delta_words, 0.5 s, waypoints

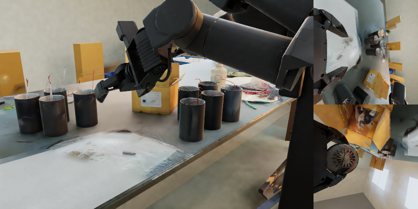R 2 103 1220, -99 15 4, -16 -94 -29, 88. L -110 211 702, -40 62 67, 86 1 51, 108. Camera 415, 0 31 95, 100 0 0

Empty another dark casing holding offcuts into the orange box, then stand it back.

R right 89 up 16 near 62 tipnear 9 ccw 5 tipright 16 close 40
